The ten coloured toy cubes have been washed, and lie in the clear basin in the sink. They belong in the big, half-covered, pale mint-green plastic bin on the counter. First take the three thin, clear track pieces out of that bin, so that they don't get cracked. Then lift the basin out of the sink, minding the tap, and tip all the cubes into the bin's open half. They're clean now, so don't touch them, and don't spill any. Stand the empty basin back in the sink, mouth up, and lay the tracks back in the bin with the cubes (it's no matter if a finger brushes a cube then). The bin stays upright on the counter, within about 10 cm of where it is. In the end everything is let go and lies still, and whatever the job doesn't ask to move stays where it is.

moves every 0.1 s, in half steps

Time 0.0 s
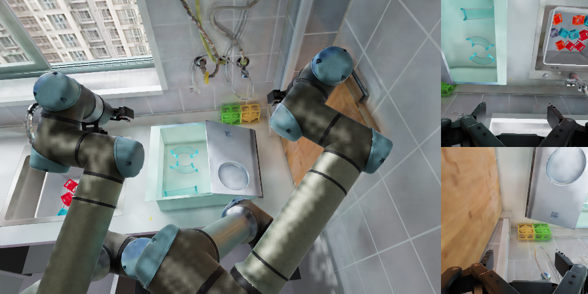C558 R549660395495587549400499492088 L415663382494588547400499491088

L506508501496508501460
L514518499494514501460
L533542499486536501460
L544560496480550501460
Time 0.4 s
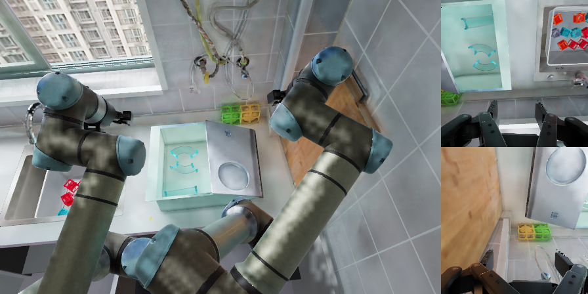C558 R549660395495587549400499492088 L419668382500591542400498505052

L561582496470570503463
L569594494466580504474
L575602495464586504488
L577602495464588502500
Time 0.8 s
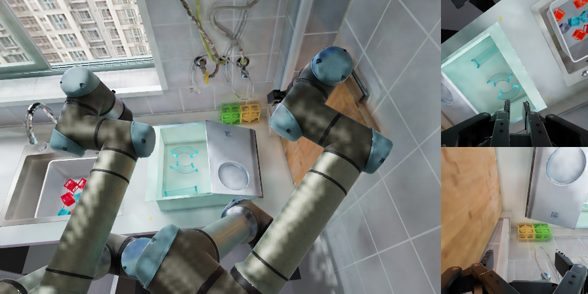C558 R549660395495587549400499492088 L431685381514597518415502553020

L576606493464586504500
L574608493464586504500
L567610489468578503500
L558614485470570503500
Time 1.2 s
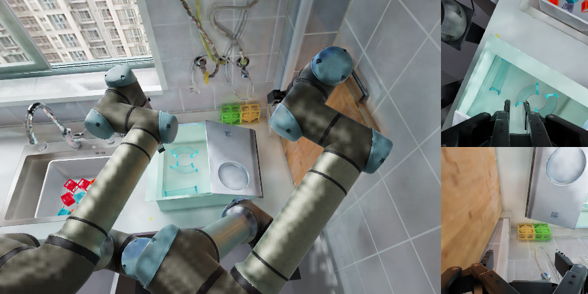C558 R549660395495587549400499492088 L444704380513598489452516586020

L547614481476556501500
L540614478480548503500
L530612477486534501500
L523612474488528503500
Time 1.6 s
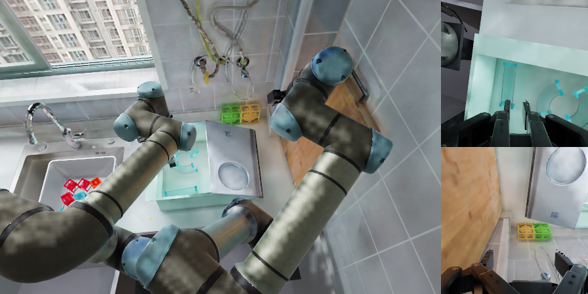C558 R549660395495587549400499492088 L451725375507596474478527594020

L512608473492516502500
L507604470496510501500
L501600469
L501598469
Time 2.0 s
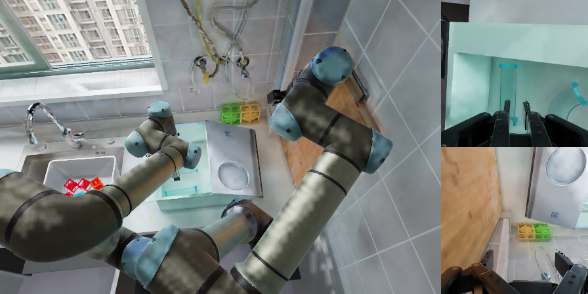C558 R549660395495587549400499492088 L452744370505596472483529594020

L499576478
L500554484
L501526494
L501512496
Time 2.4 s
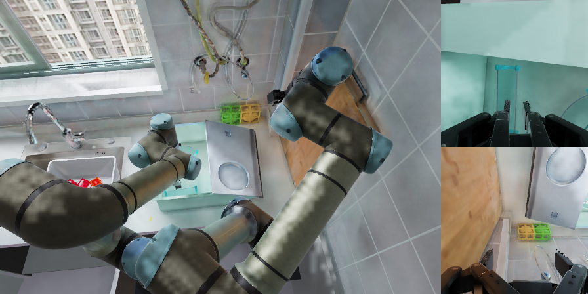C558 R549660395495587549400499492088 L452753367505596471483529594020

hold
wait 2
L503512495500504500500
L506522488500506500500
L505532485500506500500
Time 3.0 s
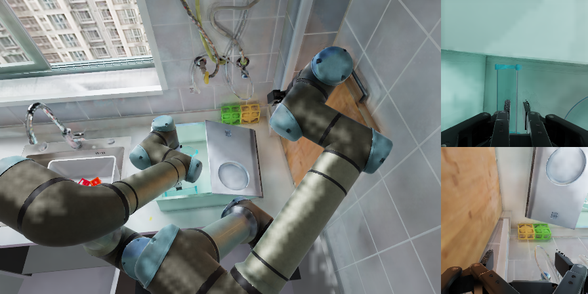C558 R549660395495587549400499492088 L452756366504596471485529595020

L503532487
L502532489
L502528491
L501518496498500500480
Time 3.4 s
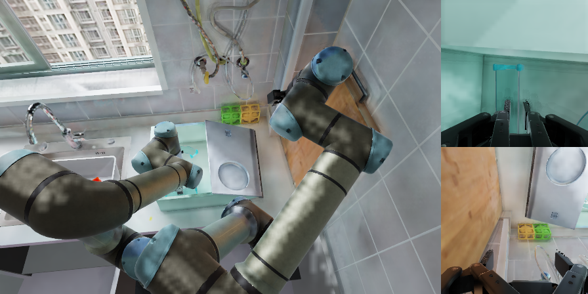C558 R549660395495587549400499492088 L453761364504596471486529595020

L500508498500500500480
L500502500500500500481
L500500500500500500495
L500500500500500500495
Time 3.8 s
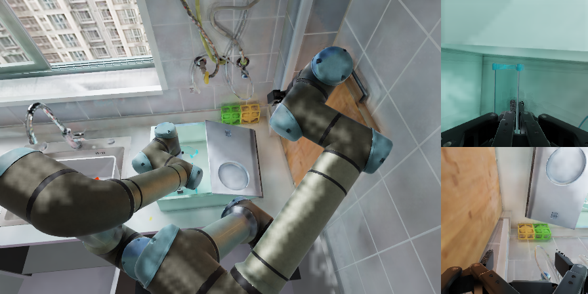C558 R549660395495587549400499492088 L453761364504596471486529595005

L500500500500500500495
hold
hold
hold
L501486506
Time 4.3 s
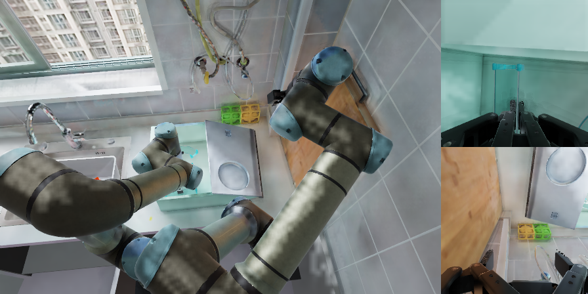C558 R549660395495587549400499492088 L453761364504596471486529595005

L504472509
L512434524
L515408531
L520378541
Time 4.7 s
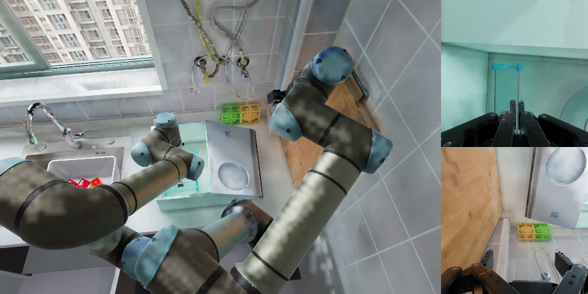C558 R549660395495587549400499492088 L455749368504596471486529595005

L518372541
L497380531500488500495
L475394518500478500495
L432430489500456500495
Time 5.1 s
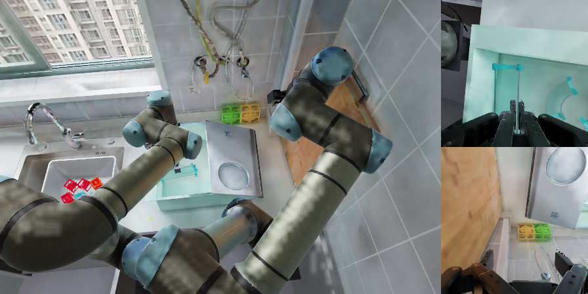C558 R549660395495587549400499492088 L453729372507596471477529593005

L403456473502446500495
L377486455500434500495
L374494451500432500495
L371500448500430500495
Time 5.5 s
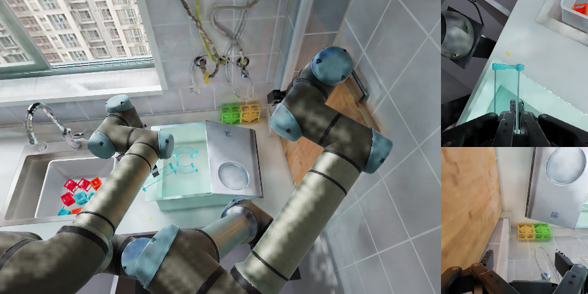C558 R549660395495587549400499492088 L432725365517596476443529577005

L373498447500430500495
L373500447500432500495
L373504447500432500495
L387530454500440500495
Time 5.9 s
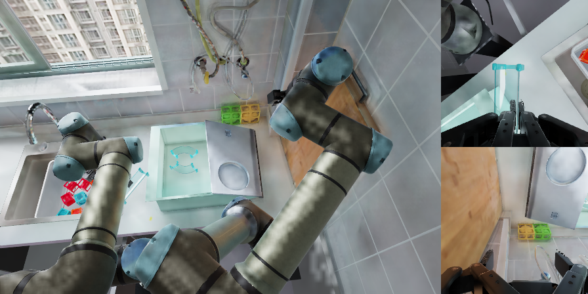C558 R549660395495587549400499492088 L409726355525596486416529546005

L403554463500448500495
L441584477500468500495
L466598487500482500495
L490604494
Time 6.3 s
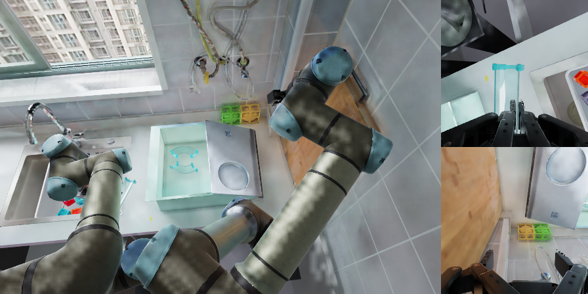C558 R549660395495587549400499492088 L398741351527596492408529528005

L495602497
L500578498
L500556500
L500524500
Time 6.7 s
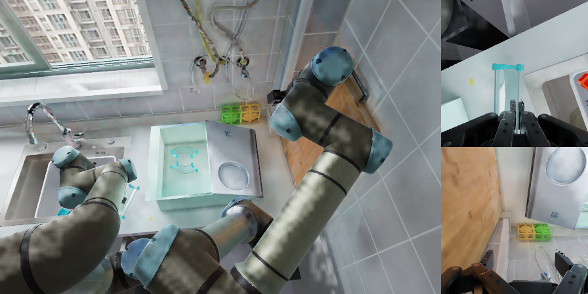C558 R549660395495587549400499492088 L398754351528596492408529528005

L500510500
hold
hold
L500512500
L500522500
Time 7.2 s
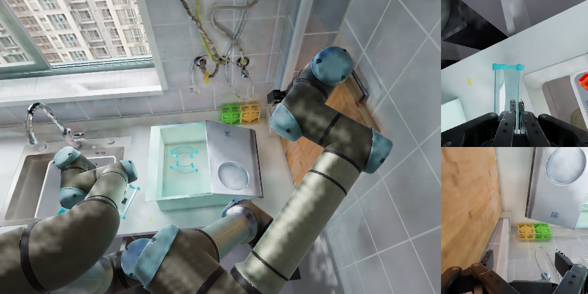C558 R549660395495587549400499492088 L398756351528596492408529528005

L500530500
L500528500
L500524498
L501520498
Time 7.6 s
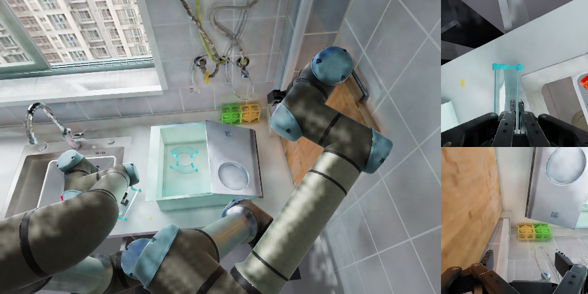C558 R549660395495587549400499492088 L398760351528596492408529528005

L501512498
L500506500
hold
hold
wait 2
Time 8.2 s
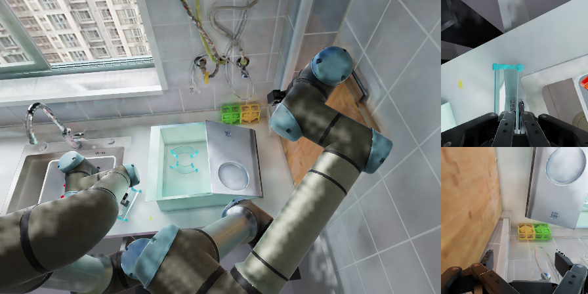C558 R549660395495587549400499492088 L398761351528596491408529528005

L500500500500500500517
L500500500500500500517
L500500500500500500517
L500498500500500500507
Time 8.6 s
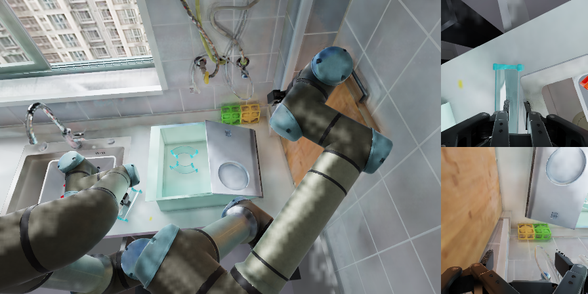C558 R549660395495587549400499492088 L398761351528596491408529528022

L500482500
L500466500
L500424502
L500394500
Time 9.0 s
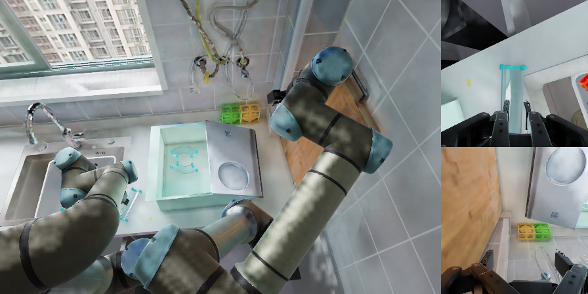C558 R549660395495587549400499492088 L398753351528596491408529527022

L512366509500490502500
L524364517499480502500
L559384542496450507534
L581406557493428512534
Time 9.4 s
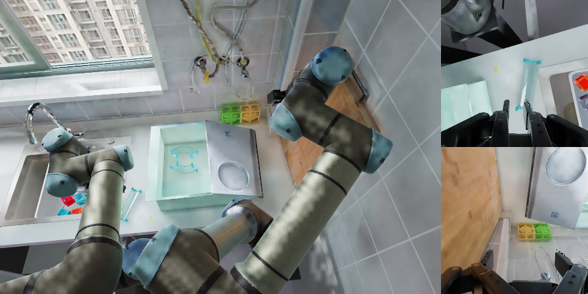C558 R549660395495587549400499492088 L405730356526596495404527508029

L602448569491412514533
L566476544494442512521
L568496544494442510510
L541498527496464507500
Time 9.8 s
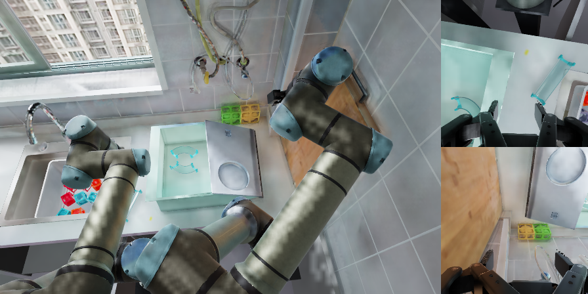C558 R549660395495587549400499492088 L418725365520598500407519468056

L572498547494438510500
L578502552493430512500
L572502547494438510500
L572504547492436510500
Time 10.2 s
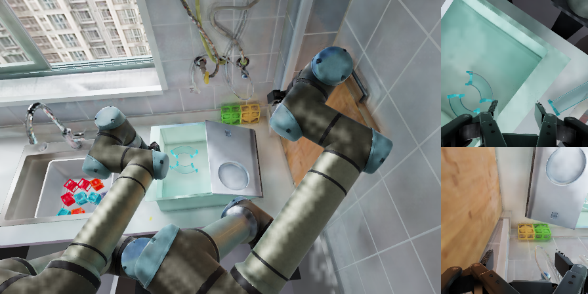C558 R549660395495587549400499492088 L431725373513599503426512434056

L581504557493426512500
L607526572490408517500
L600546567491412516500
L575578550493434512500
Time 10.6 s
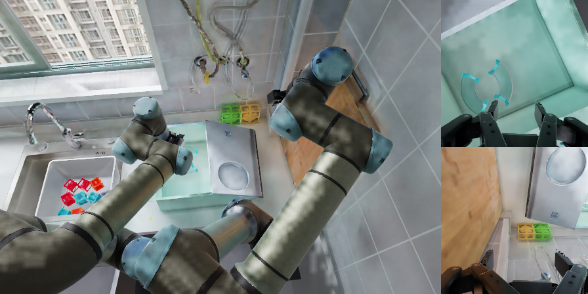C558 R549660395495587549400499492088 L448731385503600501468502405056

L556594538496450507500
L527608518497476505500
L514610507499486502500
L502586500
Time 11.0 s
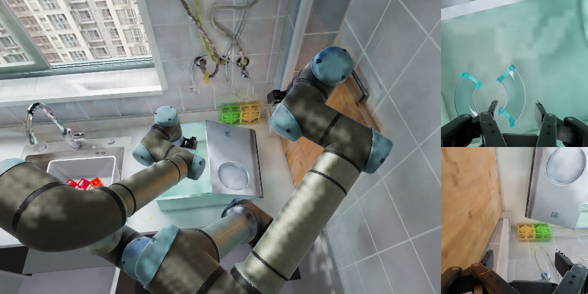C558 R549660395495587549400499492088 L453749389500600500484500401056

L500562498
L500528498
L500514498
hold
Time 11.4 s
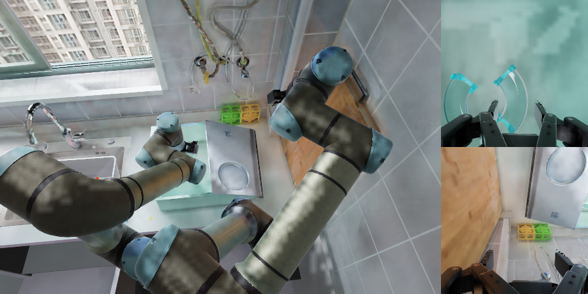C558 R549660395495587549400499492088 L453755389500600500485500401056

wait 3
L504510499
L506522501500498500500
L506532501
L504532499
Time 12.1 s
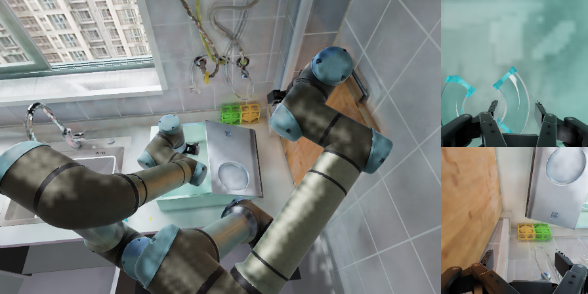C558 R549660395495587549400499492088 L454759389500600500486500401056

L502528500
L500526500
L500516500500498500460
L498508499500498500460
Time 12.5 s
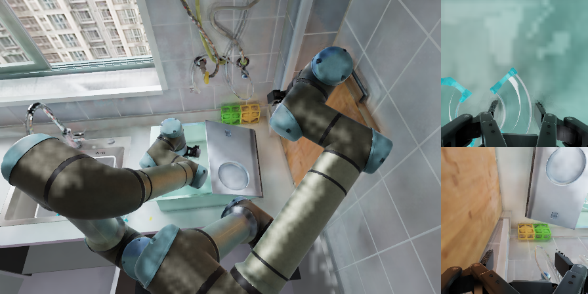C558 R549660395495587549400499492088 L455763389500600500486500401048

L500502500500498500460
L500500500500500500460
L500500500500500500461
L498500500500500500461
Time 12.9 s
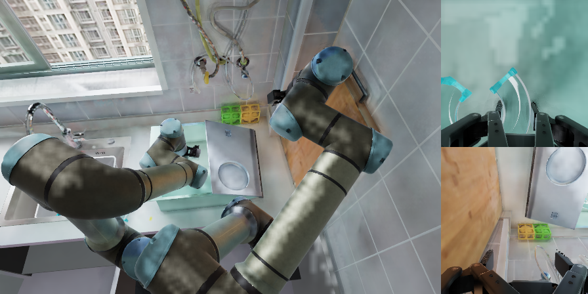C558 R549660395495587549400499492088 L455763389500600500487500401040

hold
L500486500
L502472500
L509430502
L515400503
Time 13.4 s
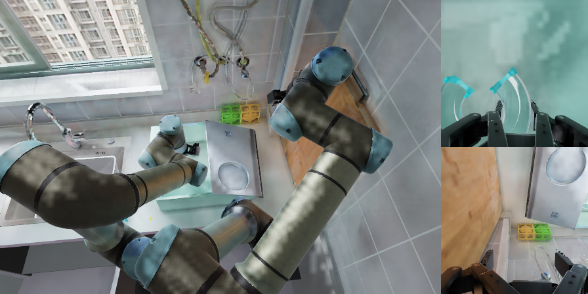C558 R549660395495587549400499492088 L455755388500600499487499401040

L511370504500504500490
L503364503500506500490
L466374502502518500490
L432390497502528500490
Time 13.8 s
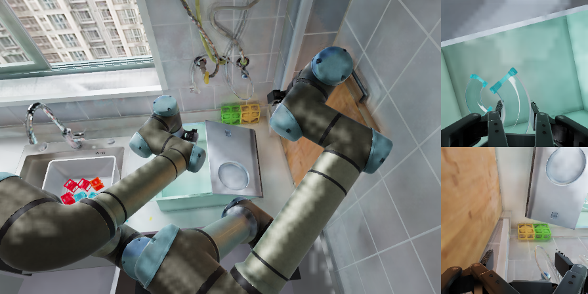C558 R549660395495587549400499492088 L453733388500600499480499402040

L391430492502540500490
L375456494500544500490
L360486491500548500490
L358492492500548500490
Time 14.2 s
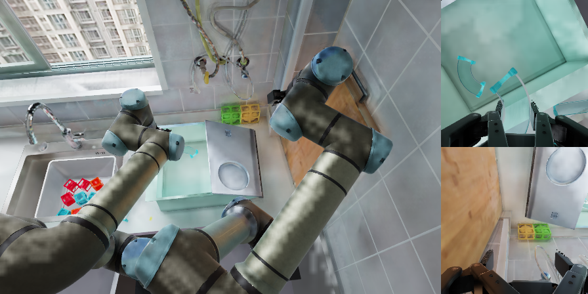C558 R549660395495587549400499492088 L430725387500600499453499412040

L360504491502548500490
L365510492500546500490
L381538492500540500490
L394558494500536500490
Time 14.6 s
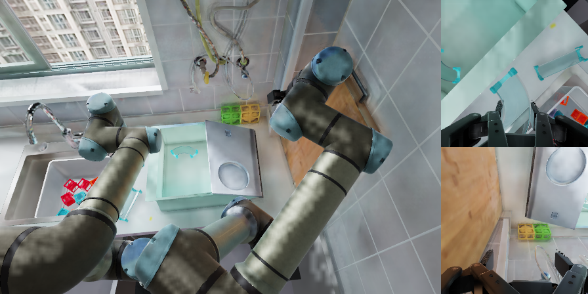C558 R549660395495587549400499492088 L407729385500600500431500428040

L425586495500524500490
L448596496500518500490
L477604497500508500490
L487604499
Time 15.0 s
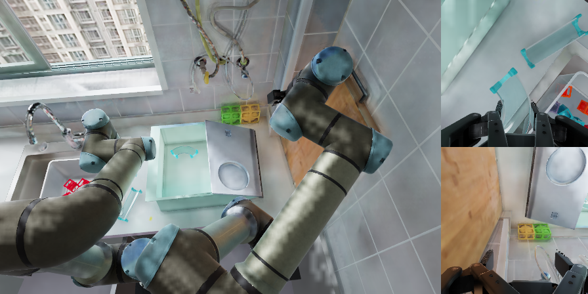C558 R549660395495587549400499492088 L398746385500600500423500436040

L498580500
L498556500
L500524500
L500512498
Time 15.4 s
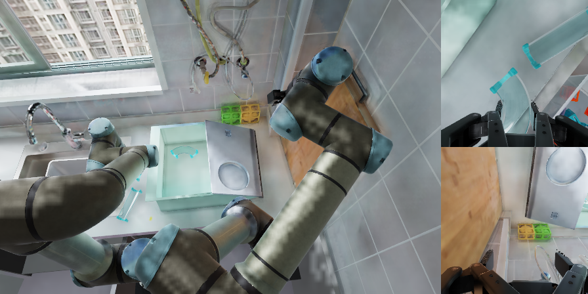C558 R549660395495587549400499492088 L398756385500600500423500436040

hold
hold
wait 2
L500510502
L500520500
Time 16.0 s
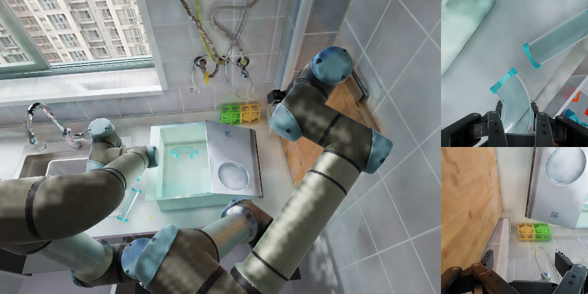C558 R549660395495587549400499492088 L398757385500600500423500436040

L500528500
L500528500
L500524500
L500522500
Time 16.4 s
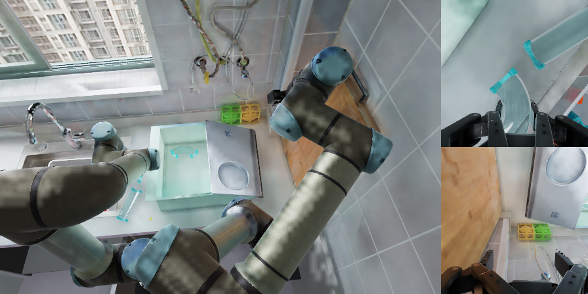C558 R549660395495587549400499492088 L398762385500600500423500436040

L500512500
L500506500
hold
hold
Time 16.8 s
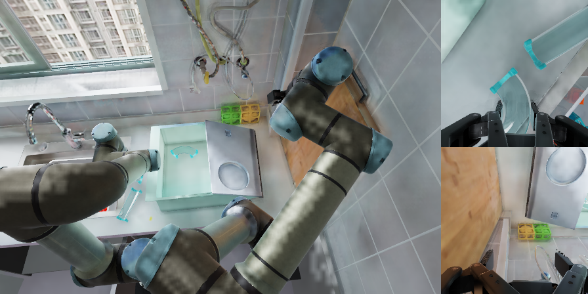C558 R549660395495587549400499492088 L398763385500600500423500436040

L500500500500500500519
L500502500500500500519
L500500500500500500519
L500498500500500500513
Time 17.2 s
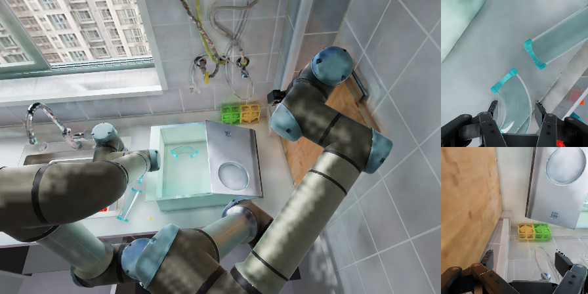C558 R549660395495587549400499492088 L398763385500600500423500436058

L500482500
L500466500
L499422502
L499390502
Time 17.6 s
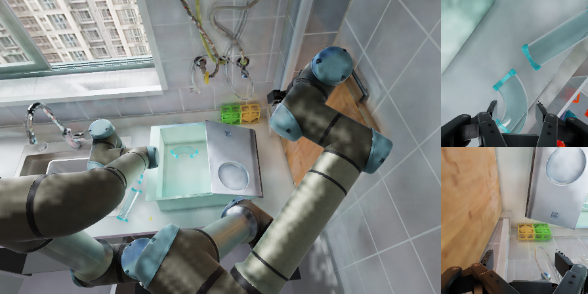C558 R549660395495587549400499492088 L398754384500600499423499436059

L512362507504494499500
L525358509504488499500
L564376520509472496462
L593398528513458495462
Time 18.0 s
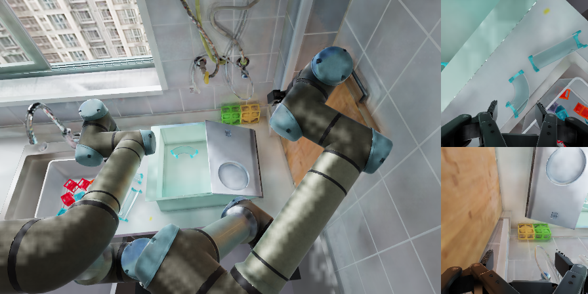C558 R549660395495587549400499492088 L404731386501600503431503428050

L627442534519444492463
L638466538521438491478
L644494539522436491492
L642500539521436491500
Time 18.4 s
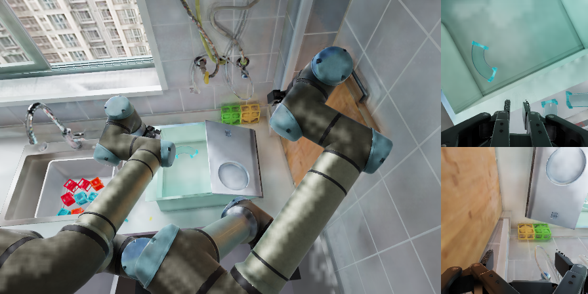C558 R549660395495587549400499492088 L429725393503599517464516408020

L631522542519442492500
L621538544519446492500
L590570545513458495500
L570586545511468495500
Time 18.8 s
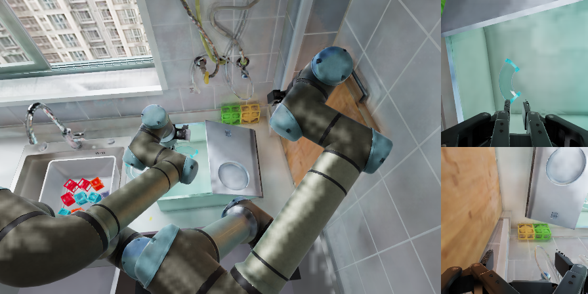C558 R549660395495587549400499492088 L450733401500596527496527404020

L536602541503484497500
L521604536504492499500
L504582526
L500560518
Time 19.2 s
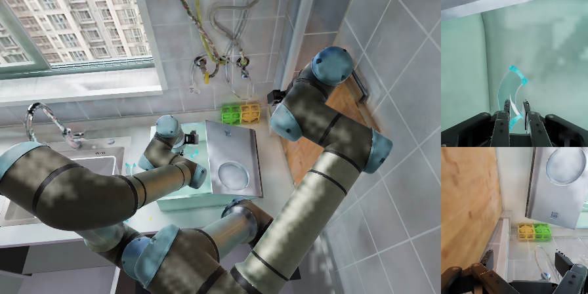C558 R549660395495587549400499492088 L453750407499596529501529404020

L500526508
L499512502
hold
hold
L501510504500502500500
